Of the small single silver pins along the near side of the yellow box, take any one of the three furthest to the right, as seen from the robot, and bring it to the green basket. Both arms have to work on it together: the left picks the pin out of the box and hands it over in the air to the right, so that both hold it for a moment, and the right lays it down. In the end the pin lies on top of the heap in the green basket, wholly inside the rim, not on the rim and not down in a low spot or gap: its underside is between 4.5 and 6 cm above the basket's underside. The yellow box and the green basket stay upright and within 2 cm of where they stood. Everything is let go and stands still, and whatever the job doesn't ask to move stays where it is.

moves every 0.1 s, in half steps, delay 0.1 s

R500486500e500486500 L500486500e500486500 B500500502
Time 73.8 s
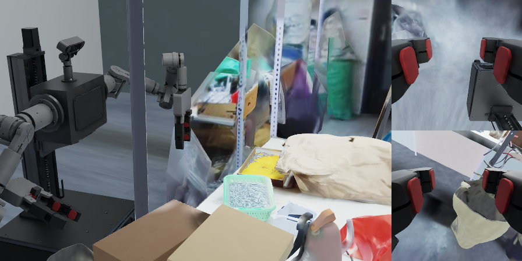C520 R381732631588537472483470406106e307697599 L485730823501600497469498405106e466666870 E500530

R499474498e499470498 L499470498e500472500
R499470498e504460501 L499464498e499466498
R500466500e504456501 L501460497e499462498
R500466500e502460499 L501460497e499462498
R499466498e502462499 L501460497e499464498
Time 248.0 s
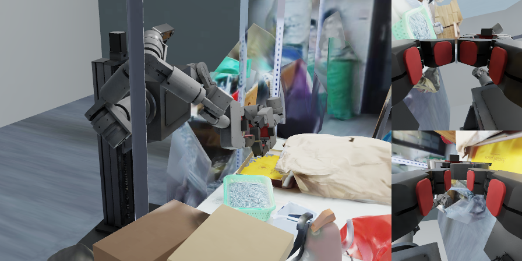C520 R556667696541540582502589455072e465573594 L562680697461493408481403515001e543695827 E500530

R478508515506498498460 L496486501493502503500
R484506513506500498496 L498486501494502502500
R487508516507500497477 L498488501494502502500
R488510518507498497500 L498484501493502503500
R486510520508498499500 L498484501493502503500
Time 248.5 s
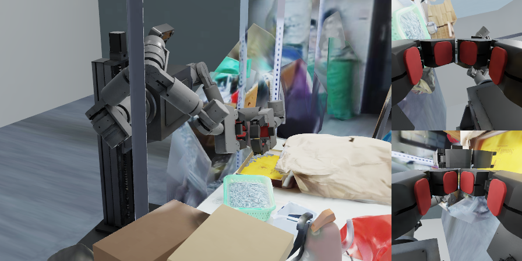C520 R552669700541535584505591460002e467578588 L562677697460488409483404520001e543696825 E500530

R488510520508500499500 L498486501493500503500
R494506511 L498492501
R502506510504500499500 L498492501496502501500
R507508512 L500490500496502501500
R508508514504498499500 L498490501494502502500
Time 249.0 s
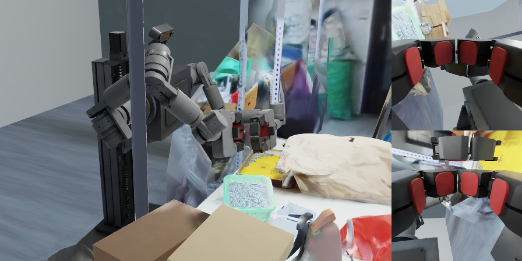C520 R550672704540530587506593465001e470585583 L562674697460482410485404525001e543696823 E500530

R508506514506498498500 L498490501
R505506513 L498494501496500501500
R503504507 L498494501
R503504507 L498496501
R505504509 L500498500
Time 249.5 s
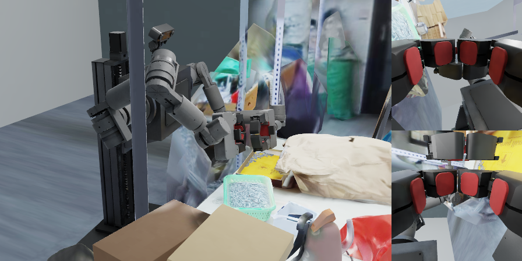C520 R551673707540527588508594467001e474589582 L562672697460480411486405528001e543696822 E500530

R505502509502500499500 L500496500498500501500
R505502507
R503504507 L498496501
R505502507 L498498501498502501500
R504502505 L500498500
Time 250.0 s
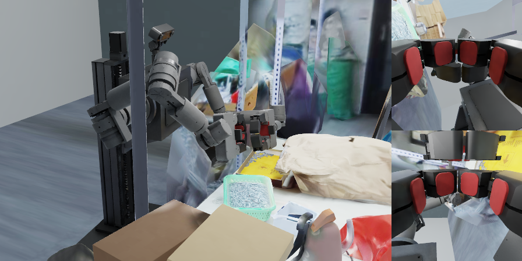C520 R553673709540526588508594468001e476591583 L562672697460478411487405530001e543696821 E500530

R504502505
R502502506502500499500
R501502504 L500498500
R503502501
R503500503
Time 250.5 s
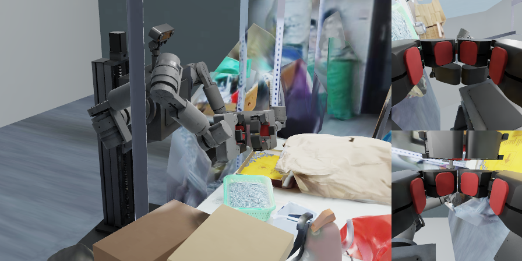C520 R553674710540526588508595469001e477592583 L562672697459478411487405530001e544696821 E500530

R502502506
R503502503
R503502503
R503500503
R503502503
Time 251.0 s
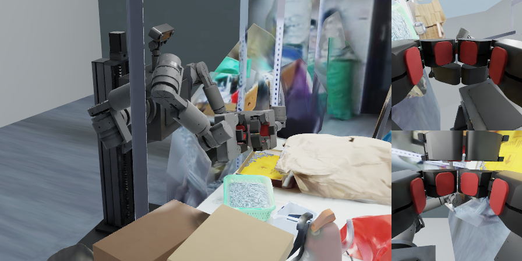C520 R554674711540526588508595469001e478593583 L562672697459478411487405530001e544696821 E500530

R503502503
R503502503
hold
hold
hold
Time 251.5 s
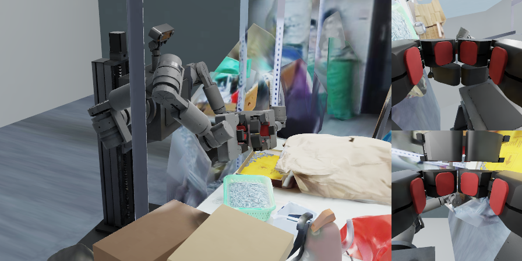C520 R555674711540526588508595469001e478593584 L562672697459478411487405530001e544696821 E500530

hold
R507500502
R512500504
R510500503
R508498499
R509498496
R509498496
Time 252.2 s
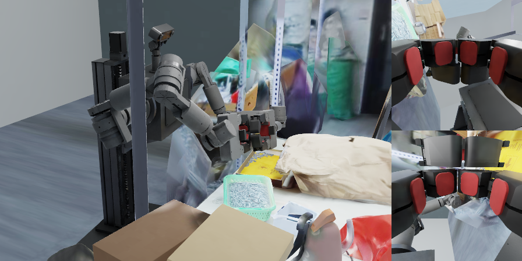C520 R557674712540526588508595469001e479593585 L562672697459478411487405530001e544696821 E500530

R509498496
R507498497
R507498497
R507498497
R507498497
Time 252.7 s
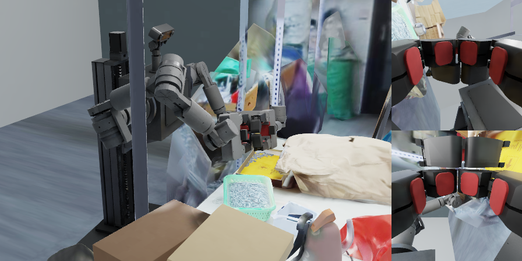C520 R558674712539525588509595469001e480593586 L563671697460478411487405530001e544696821 E500530

R507498497
R507498497
R507500497
R507500495
R507498495 L496500501
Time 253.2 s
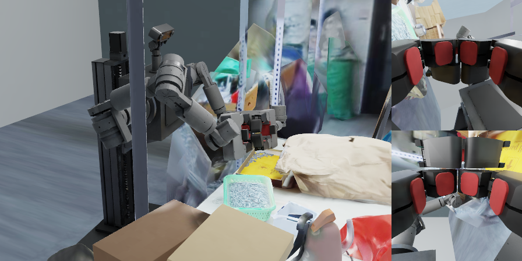C520 R559674712539525589509595469001e480593587 L563671697460478411486406530001e544696821 E500530

R506500498 L496500501
R506500498
R507500495 L496500501
R509498495 L496500501
R509498496 L496500501
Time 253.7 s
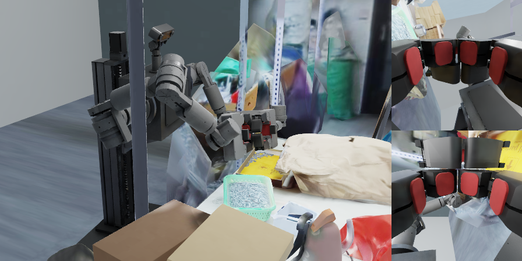C520 R559674712538525589508595469001e481593587 L564671697461478411486406530001e544696821 E500530

R509500496 L496500501
R509500495 L494500502
R509498495 L494502500
R507500497 L494502500
R507500497 L494500502
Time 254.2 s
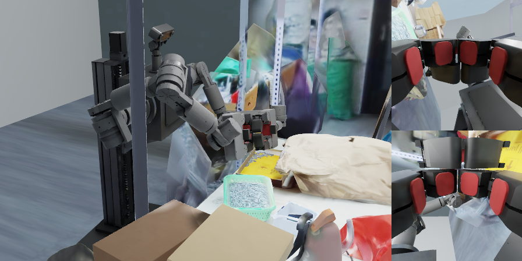C520 R560673711538525589508595469001e481593587 L564671696461477411486406530001e544696821 E500530

R507498495 L494500502
R505500496 L493502503
R506500498 L493502503
R505500496 L494500502
R505500496 L492500501
R507500495 L492502501
R507500497 L494500502
R506500498 L494500502
R505500496 L493502503
R507500495 L493502503
R506500498 L494500502
R507498497 L494500502
R510498494 L492500501
R510500494 L492500501
R510498494 L493502503
R510498494 L493502503
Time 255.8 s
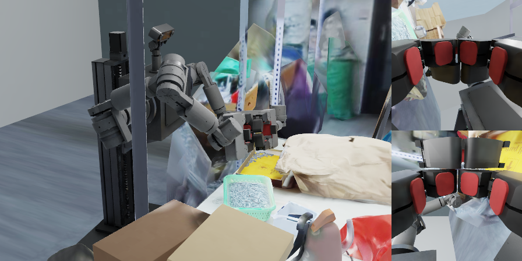C520 R560673711537525589508595469001e481593588 L565671696462478410486406530001e544696821 E500530

R510500494 L493500503
R513498495 L493500503
R513498495 L492502501
R512498493 L490502502
R510498494 L491502504
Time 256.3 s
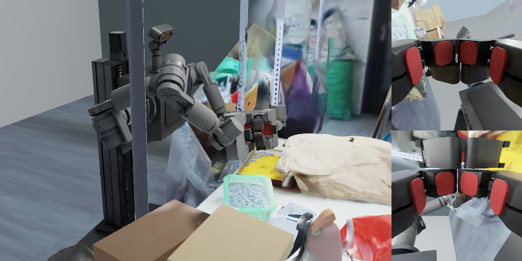C520 R561673711537525589508595470001e482593588 L565671696462477410486405530001e544696821 E500530

R509498495 L491500504
R509500495 L488500502
R509500495 L488502502
R509500495 L491502504
R509498496 L491502504
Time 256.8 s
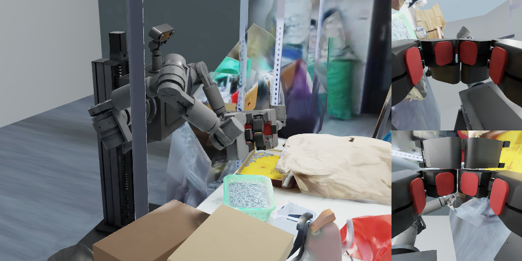C520 R561673712537525589508595470001e482593588 L565671697462477410486405530001e544696821 E500530

R509498496 L488502502
R509500495 L488502502
R509500495 L490500502
R509498495 L491500504
R509498495 L489502504
R509498495 L488502502
R509500495 L490502502
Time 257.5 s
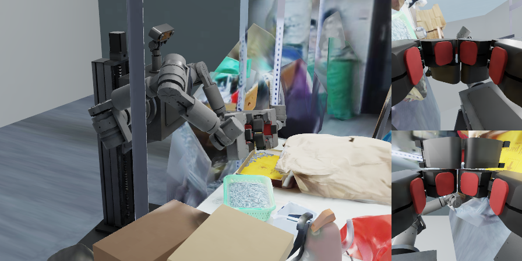C520 R561673711537525589508595470001e482593588 L565670696462477410486405530001e544696821 E500530

R509500495 L491502504
R509498495 L489502504
R509498495 L488500502
R509500496 L490500502
R509500494 L491502504
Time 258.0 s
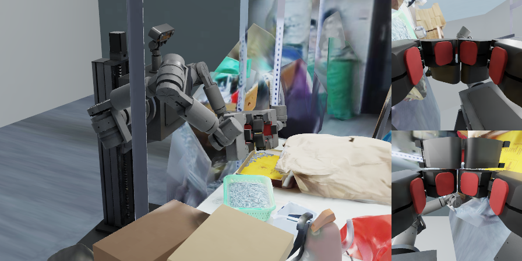C520 R561673710538525589508595470001e480593588 L565670695462477411487405530001e545696820 E500530

R509498494 L489502504
R509498496 L488502503 B500500506
R509500494 L490502502 B500500507
R509498494 L491502504 B500500508
R509498494 L489502504 B500500508
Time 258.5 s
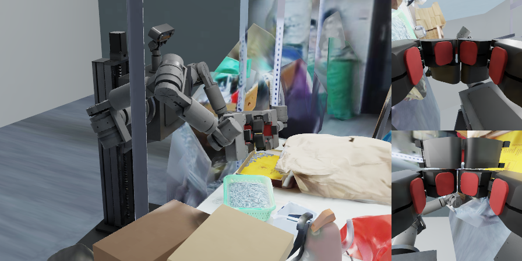C520 R561673709538525589508595469001e479593588 L565670694461477411487405530001e545696820 E500530

R509500494 L488502503 B500500508
R509500494 L488502503 B500500509
R499502498 L491502504 B500500508
R489502504 L491500504 B500500508
R487502505 L488500503 B500500508
R494502500 L492502501 B500500508
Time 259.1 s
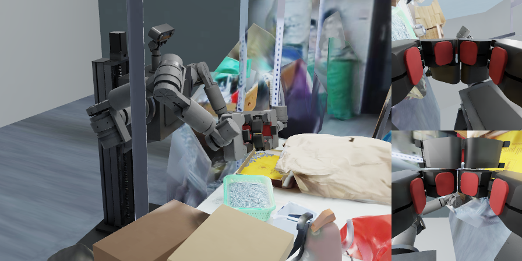C520 R559673710539525588508595469001e479593587 L563671695460478411487406530001e545696820 E500530

R494502500 L494502502 B500500506
R488504503 L496500501
R488504503
R490502502
R491502504
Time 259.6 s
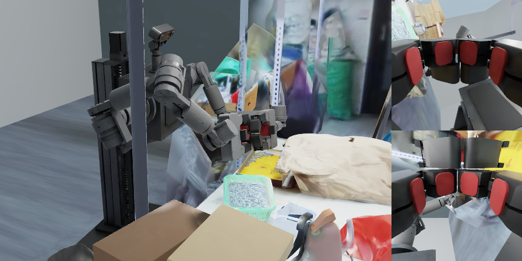C520 R558674711540525588508595469001e479593585 L562671697459478411487406530001e544696821 E500530

R490502502
R489500500
R490500497
R490500497
R493500498
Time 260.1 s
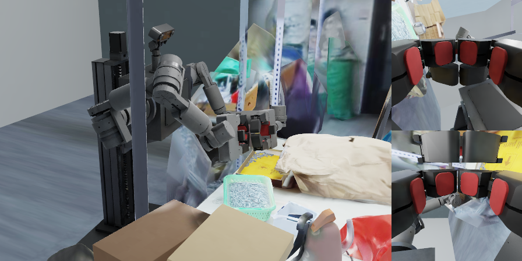C520 R555675711540526588508595469001e478593584 L562671697459478411487406530001e544696821 E500530

R493500498
R497498497
R499498496
R498498494
R498498494
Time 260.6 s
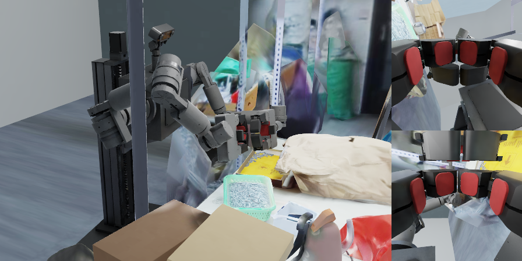C520 R554674710540526588508595469001e477593583 L562671697459478411487406530001e544696821 E500530

R499496496
R497498497
R497498497
R499498496
R499496496
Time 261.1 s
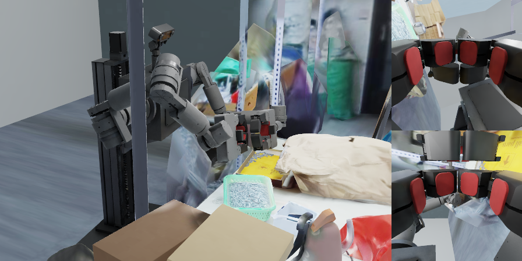C520 R554674709540526588508595469001e477592583 L562671697459478411487406530001e544696821 E500530

R499496496
R499498496
R499498496
R499498496
hold
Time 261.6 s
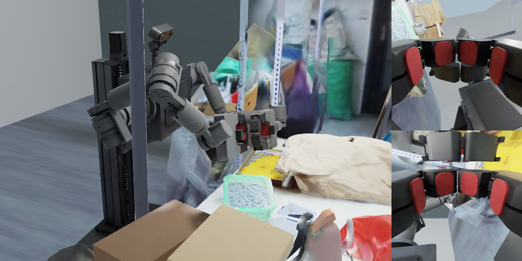C520 R554673708540526588508595469001e476592582 L562671697459478411487406530001e544696821 E500530

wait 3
R498502488
R497504475501500502500
R495506472501500504500
R507506478
R519506482
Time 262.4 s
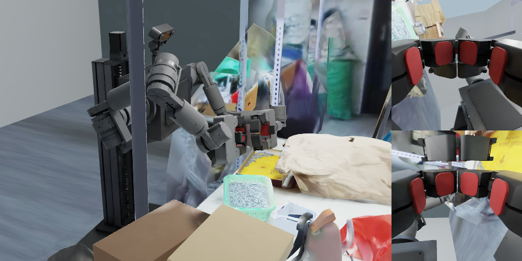C520 R553674703540526588507595469001e475592581 L562671697459478411486406530001e544696821 E500530

R524504484
R520506486
R513504490
R514502492
R519498493
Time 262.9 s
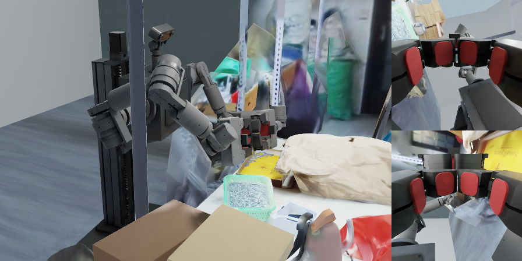C520 R558674700540526588507595469001e476592582 L562671697459478411486406530001e544696821 E500530

R519498493
R517500493
R515500494
R513498495
R511500496
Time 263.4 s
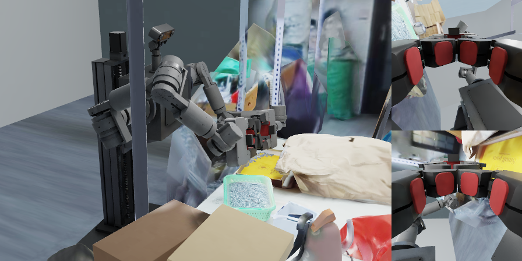C520 R563674698540526588507595469001e478593583 L562671697459478411486406530001e544696821 E500530

R511500496
R509500496
R509498496
R509500496
R508500499
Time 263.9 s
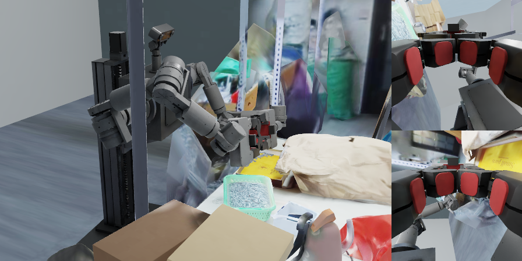C520 R566674697540526588507595469001e479593584 L562671697459478411486406530001e544696821 E500530

R506500500
R506498500
R504498500
R504500499
R504500499
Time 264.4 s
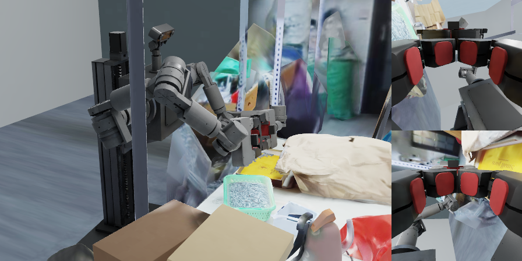C520 R567673697540526588507595469001e480594585 L562671697459478411486406530001e544696821 E500530

R506500498
R504500500
hold
R501500502
R501500504
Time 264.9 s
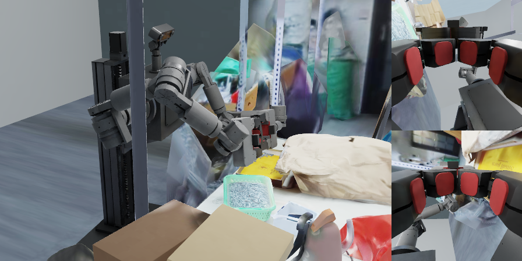C520 R568674697540526588507595469001e480594585 L562671697459478411486406530001e544696821 E500530

R501502504
R500502504
R500502506
R500502506
hold
hold
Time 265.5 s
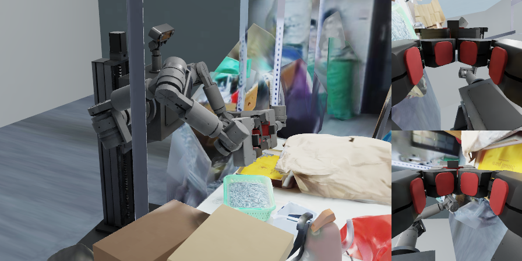C520 R568674698540526588507595469001e481594586 L562671697459478411486406530001e544696821 E500530

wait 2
R503500501
R501500504
R501502504
R501502504
hold
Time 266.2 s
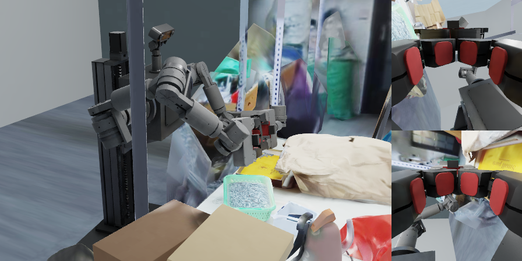C520 R568674699540526588507595469001e481594586 L562671697459478411486406530001e544696821 E500530

R499500503
R497502503
hold
R496500501
R494500502
R495500504
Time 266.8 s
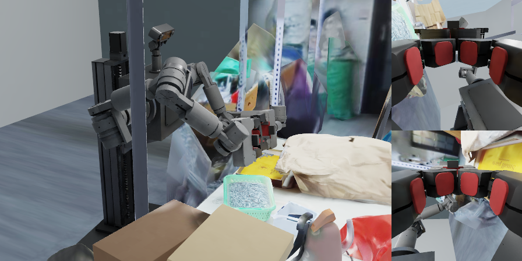C520 R568675699540526588506595469001e481595586 L562672697459478411487405530001e544696821 E500530

hold
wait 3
R498500501
R496502501
R494500502
R494500502
